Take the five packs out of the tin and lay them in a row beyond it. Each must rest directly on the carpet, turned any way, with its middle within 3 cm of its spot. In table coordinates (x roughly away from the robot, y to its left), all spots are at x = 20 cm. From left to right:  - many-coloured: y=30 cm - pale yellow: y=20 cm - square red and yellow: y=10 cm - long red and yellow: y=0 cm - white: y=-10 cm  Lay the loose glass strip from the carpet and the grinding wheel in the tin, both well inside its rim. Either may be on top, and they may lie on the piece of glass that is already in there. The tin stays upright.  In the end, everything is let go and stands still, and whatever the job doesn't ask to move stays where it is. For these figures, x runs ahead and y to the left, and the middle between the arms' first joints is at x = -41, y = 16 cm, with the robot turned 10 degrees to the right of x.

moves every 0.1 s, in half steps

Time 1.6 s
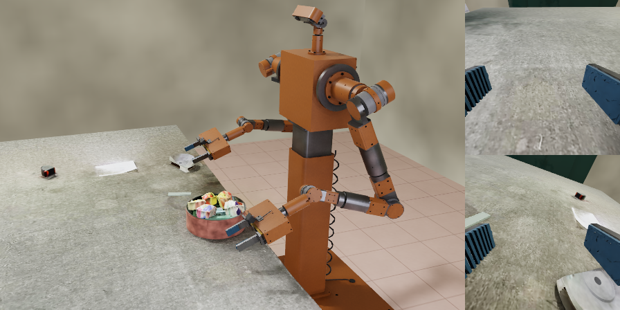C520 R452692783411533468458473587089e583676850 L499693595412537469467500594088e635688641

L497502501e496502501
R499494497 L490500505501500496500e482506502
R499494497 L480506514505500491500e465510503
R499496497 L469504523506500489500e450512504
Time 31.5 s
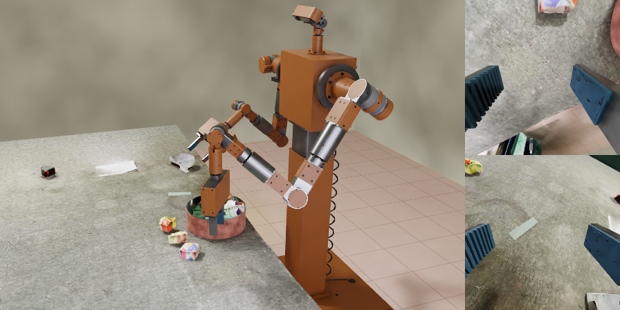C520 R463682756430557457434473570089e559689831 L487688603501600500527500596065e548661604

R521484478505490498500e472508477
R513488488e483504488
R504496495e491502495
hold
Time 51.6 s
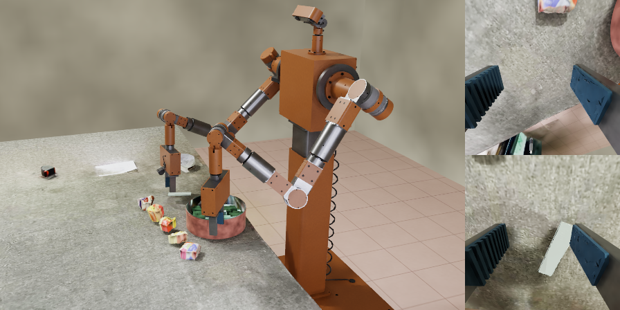C520 R438709730498600492467507594060e494669779 L487688603501600500527500596065e548661604

R538502537510542495500e521518505
R535502532508538494500e519514507
R529500527508532496500e513512505
R521500520505522498500e509508503
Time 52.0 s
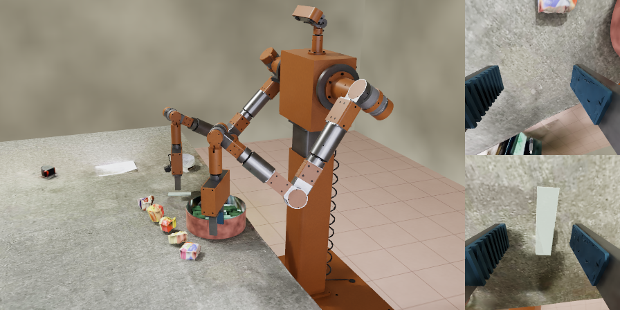C520 R444709736500600499493501600060e498671780 L487688603501600500527500596065e548661604

R511500510503512499500e506504502
R505500504e503502499
hold
hold
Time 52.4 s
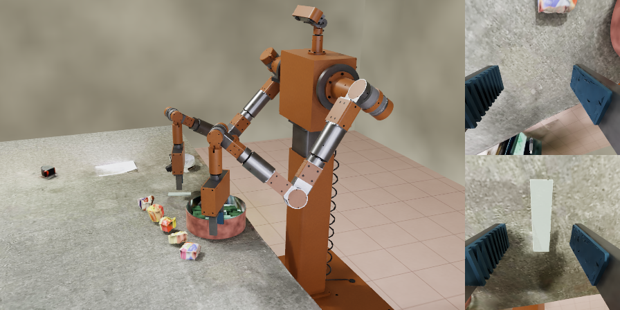C520 R446709737501600500497500600060e499672780 L487688603501600500527500596065e548661604

hold
hold
R497514501500502500486
R497528503500502500486
R499530502500500500493
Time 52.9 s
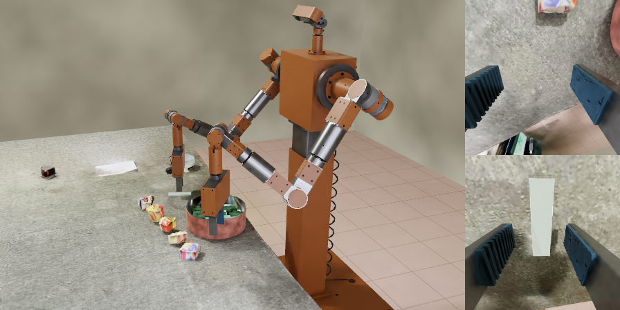C520 R445712737501600500497500600048e500673780 L487688603501600500527500596065e548661604

R499524502
R499520502
R500512500
R500508500
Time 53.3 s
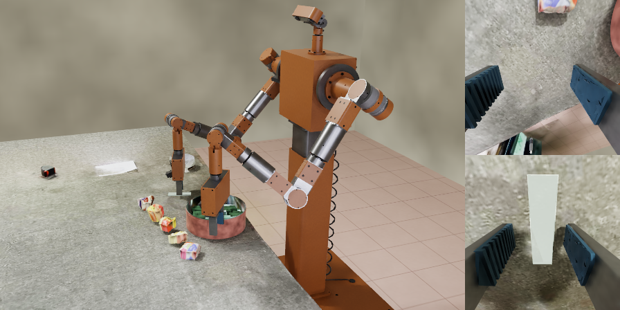C520 R445716737501600499497501600048e501674781 L487688603501600500527500596065e548661604

R500508500
R502510501
R500512500
R500512500
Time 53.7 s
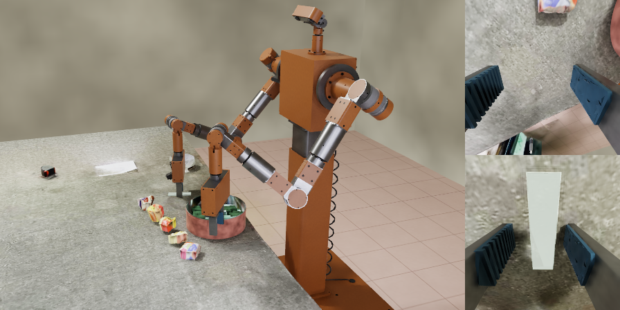C520 R445718737501600499497501600047e502674781 L487688603501600500527500596065e548661604

R500510500
R500506500
hold
hold
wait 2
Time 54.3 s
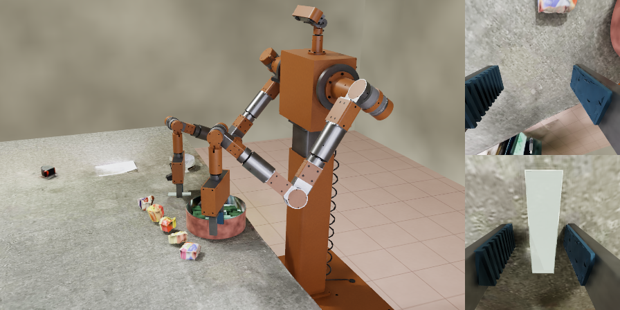C520 R445719737501600499497501600047e502675781 L487688603501600500527500596065e548661604

R502500501500502500460
R500500500500500500460
R500500500500500500463
R499500502500500500475
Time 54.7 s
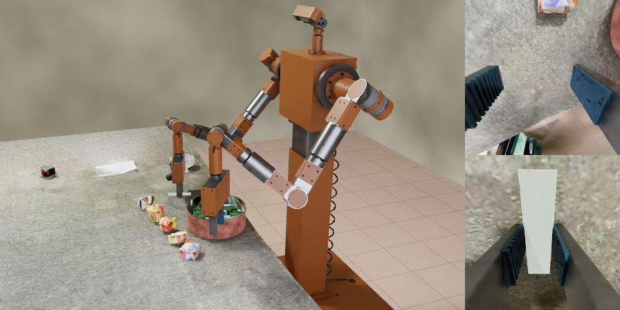C520 R445719737501600500498500600025e502674780 L487688603501600500527500596065e548661604

R500500500500500500477
R500500500500500500477
R500500500500500500477
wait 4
R520468454498490499490e492486474
R570398363497464497490e479454421
R610346314500446500490e473426384
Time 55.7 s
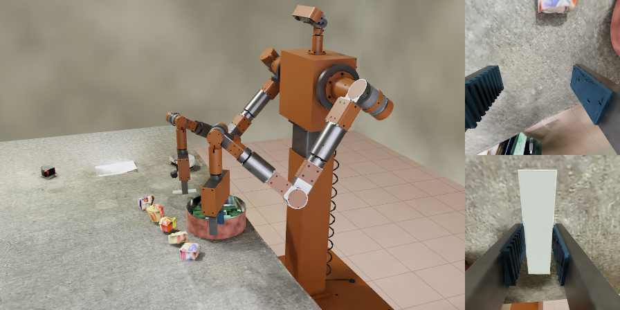C520 R455706721503600500481501598025e500670773 L487688603501600500527500596065e548661604

R595368358502456505490e483434405
R540440440501480504490e494468458
R508488490
hold
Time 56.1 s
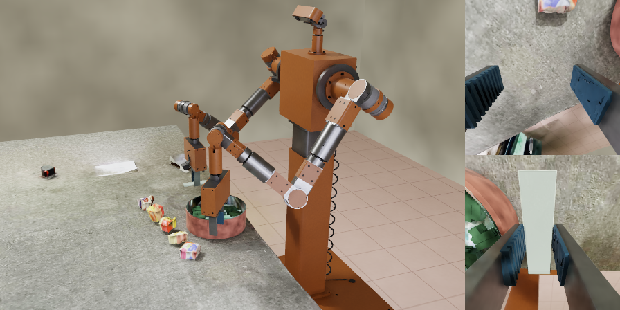C520 R465694707501600500466500594025e498662762 L487688603501600500527500596065e548661604

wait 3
R505500485500496500490e501494492
R522500444498484499490e504482472
R544502401498472499490e508466448
R569502370498462499490e516452429
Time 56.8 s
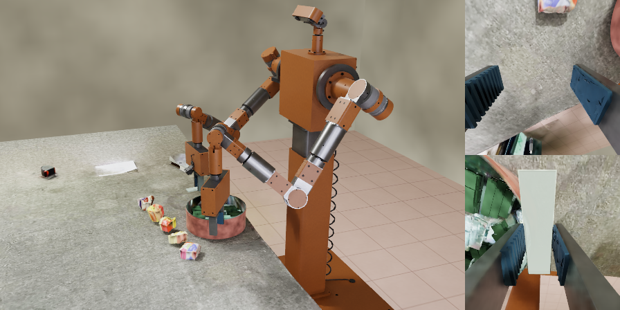C520 R470695693501600499454501589025e499658755 L487688603501600500527500596065e548661604

R585504362500460500490e522444421
R590504373502462501490e527442423
R584506394502466501490e528446432
R565508423501476503490e524458449
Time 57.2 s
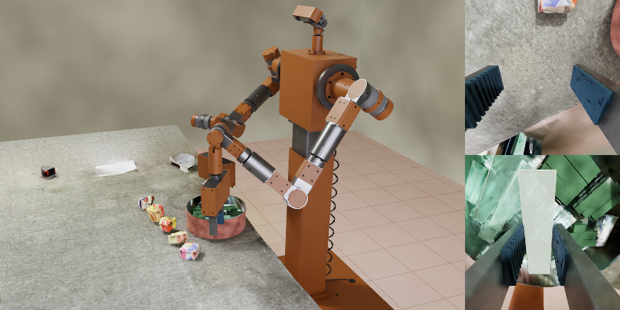C520 R488696669501600500433501574025e504647741 L487688603501600500527500596065e548661604

R539506456501486503490e517474470
R514502484502494501490e507488487
R503498497
hold
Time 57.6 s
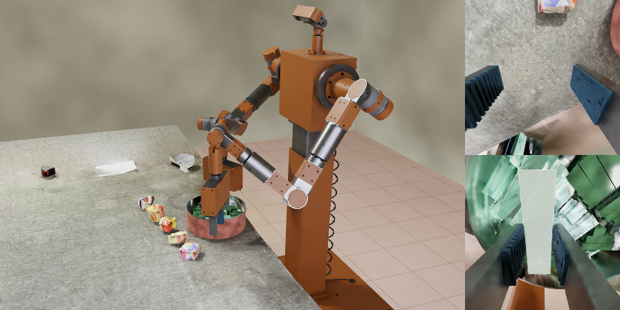C520 R491697665501600501430500571025e506644738 L487688603501600500527500596065e548661604

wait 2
R500516500e503508503
R500548500e510518508
R502556501e510520508
R503530503e504512506
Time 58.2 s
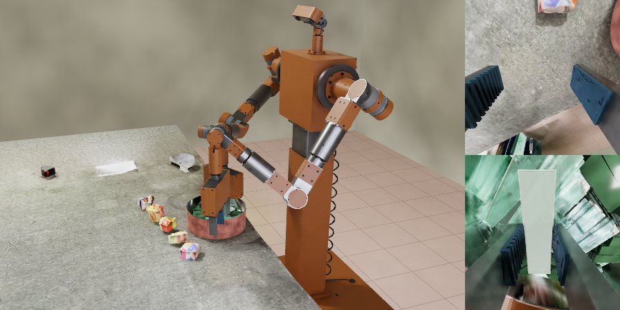C520 R492704665501600501430501571025e508647738 L487688603501600500527500596065e548661604

R501506503
hold
hold
hold
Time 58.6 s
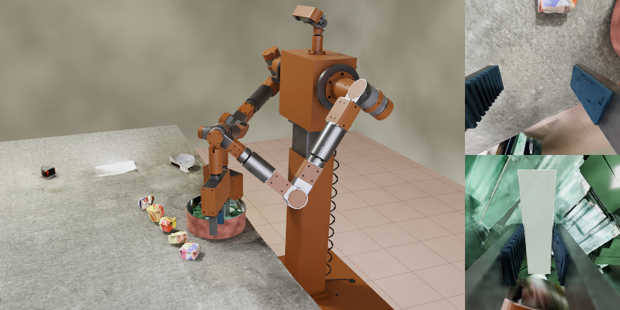C520 R492705665501600500430500571025e508647739 L487688603501600500527500596065e548661604

R500498500500500500540
R500496500500500500540
R500496500500500500540
R500498500500500500540
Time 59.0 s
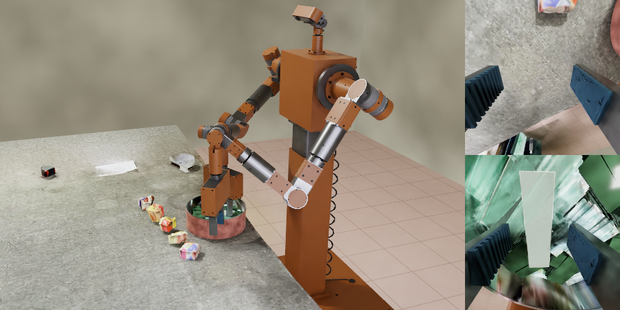C520 R492704665501600501430500571060e508647739 L487688603501600500527500596065e548661604

R500500500500500500534
R500500500500500500522
R500500500500500500509
hold
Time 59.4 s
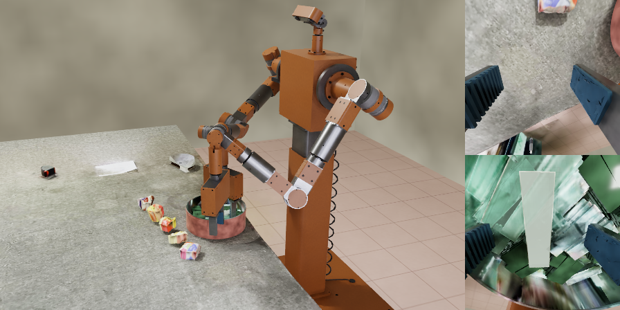C520 R492704665501600501430500571088e507647739 L487688603501600500527500596065e548661604

hold
R494480511500504500500e494504506
R484434539500514500500e478508520
R477404564500520500500e465512532
R477424558497516501500e471510528
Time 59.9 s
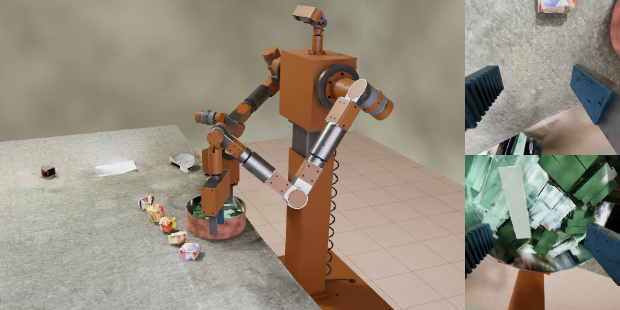C520 R489691674501600501436500577088e503648742 L487688603501600500527500596065e548661604

R487468525497508501500e486506514
R496496505
hold
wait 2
R492502510500504500500e495506507
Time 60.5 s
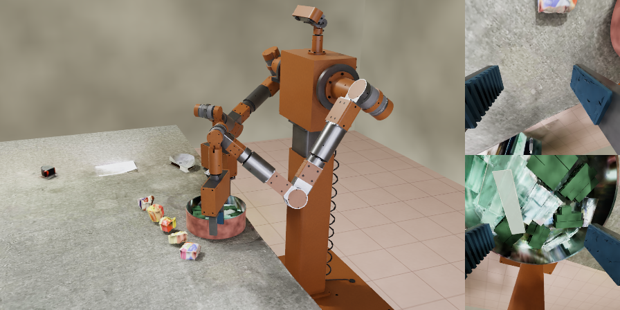C520 R487688676501600500438500579088e501650745 L487688603501600500527500596065e548661604

R467512539498516495500e482522532
R435524581496534488500e468544567
R408536629495552483500e460562600
R392544674495562485500e461574633
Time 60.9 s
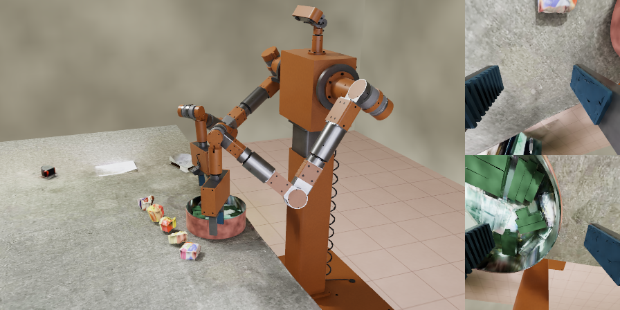C520 R473694696509600496463507593088e496658761 L487688603501600500527500596065e548661604

R387548717498572489500e469578661
R395546749503576492500e482572678
R413536770507576498500e495560687
R436522777509572503500e510546688
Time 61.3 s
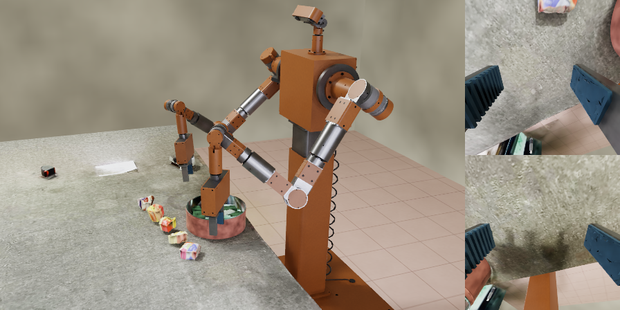C520 R453701748509599492518506598088e492672796 L487688603501600500527500596065e548661604

R458506763512564508500e521528675
R477494727516554510500e524512648
R490488673514540509500e521502614
R497490603509524505500e514498569
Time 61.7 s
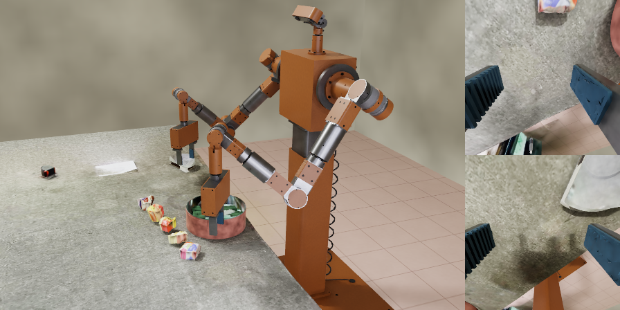C520 R448700790501600500551500586088e496675823 L487688603501600500527500596065e548661604

R501496540503508503500e505498527
R499500508
hold
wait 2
R475508563501520498500e503492535
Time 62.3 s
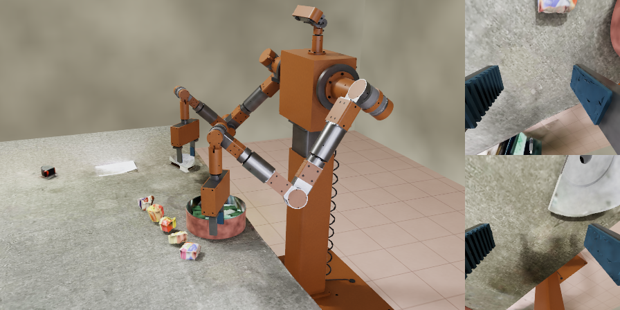C520 R448700794501600500554500584088e497674829 L487688603501600500527500596065e548661604

R434516687501558498500e510474603
R433510720500566500500e513466619
R470500621500534500500e509480565
R494500528
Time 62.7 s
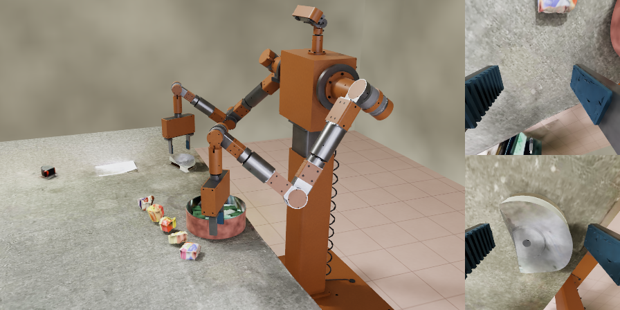C520 R438701825501600500578499563088e499670844 L487688603501600500527500596065e548661604

R500500500
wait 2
R501506498
R501512498
R501512498500498500500
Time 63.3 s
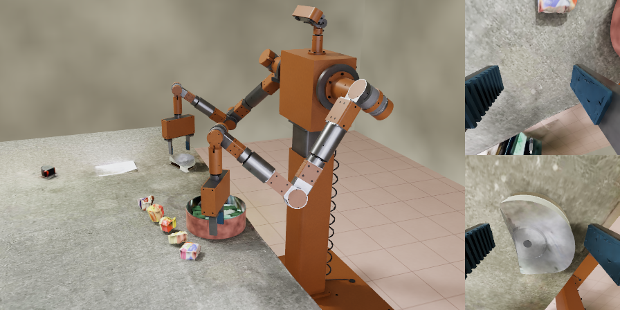C520 R438703824500600500578500563088e499671844 L487688603501600500527500596065e548661604

R501506498
R500506500
R500510500
R501510498
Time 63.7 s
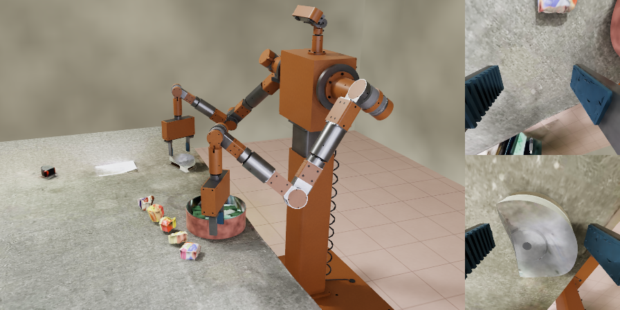C520 R438704824500600500578500563088e500671844 L487688603501600500527500596065e548661604

R501510498
R500506500
hold
hold
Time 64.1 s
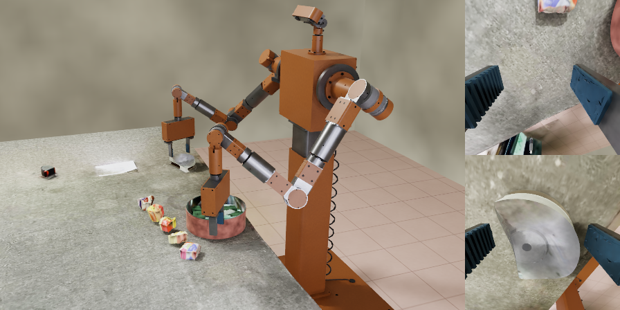C520 R438705824501600499578500563088e501672844 L487688603501600500527500596065e548661604

hold
R501504503
R501510504
R501514503
R500514500
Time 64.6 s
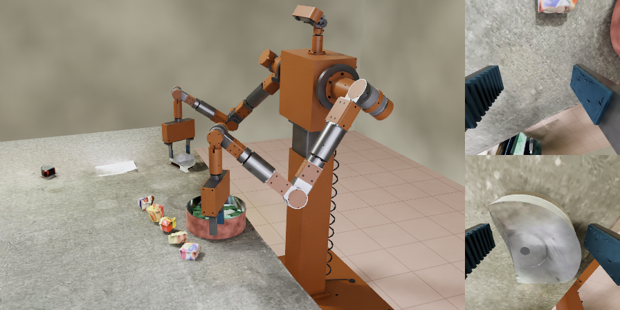C520 R438707824501600499577500563088e502672844 L487688603501600500527500596065e548661604

R500514500
R503514499
R503512497
R503510497
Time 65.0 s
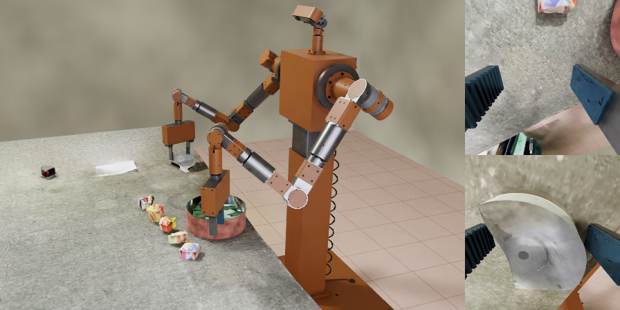C520 R438710824501600500577500563088e503673844 L487688603501600500527500596065e548661604

R503508499
R503508499
R503508497
R503508497
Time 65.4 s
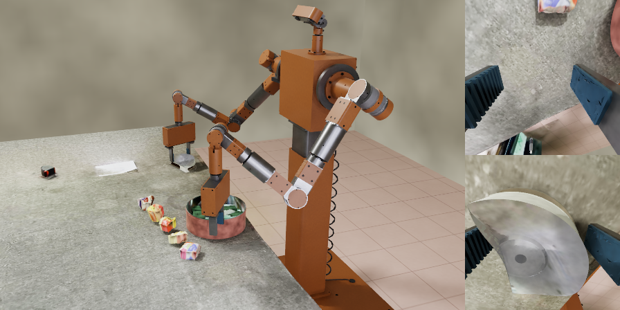C520 R438711824501600500577499564088e504674844 L487688603501600500527500596065e548661604

R501504498
hold
hold
hold
R501502498500500500460
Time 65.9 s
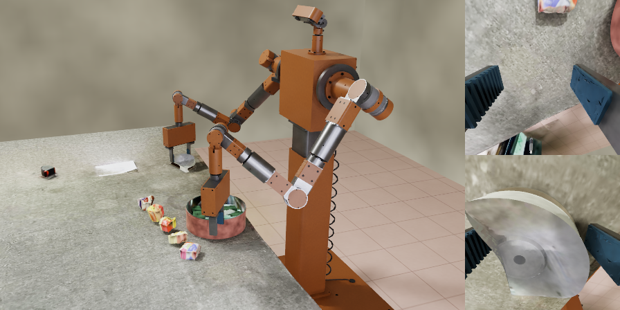C520 R438712824501600500577499564087e504674844 L487688603501600500527500596065e548661604

R501500498500500500460
R500500500500500500460
R500500500500500500460
R500500500500500500460
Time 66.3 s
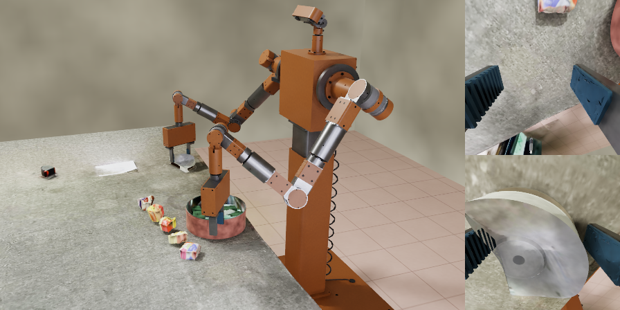C520 R438712824501600500577499564086e503673844 L487688603501600500527500596065e548661604

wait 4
R496490482499496502490e492498497
R490466433494486504490e471488487
R486434376490474505490e443476476
R494408343490466505490e418460467
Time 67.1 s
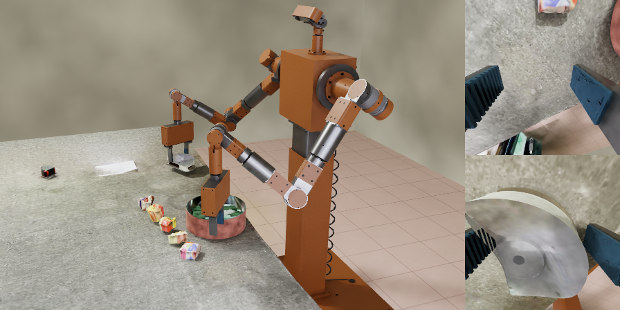C520 R438703805500600495568504573086e496670840 L487688603501600500527500596065e548661604

R510392340492460506490e406446465
R530394360499456504490e406436465
R542406392508456503490e411428469
R544424429512464502490e425430473
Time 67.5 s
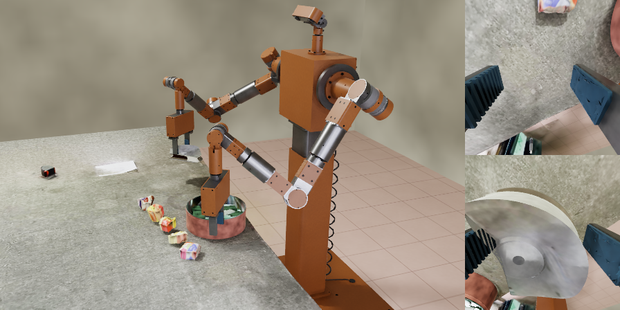C520 R446684778501600496543504590086e478658834 L487688603501600500527500596065e548661604

R537444460512474502490e443442480
R523466483508484501490e466462488
R506486494504492501490e485484495
R498496499
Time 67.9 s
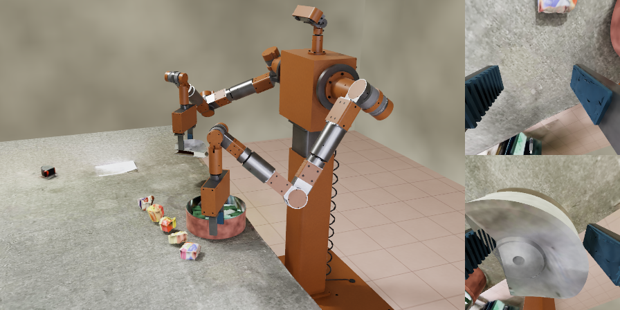C520 R450678775501600501534499594086e472651831 L487688603501600500527500596065e548661604

hold
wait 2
R497500490e499500491
R489500466496494499490e495504471
R479502433492486499490e492506444
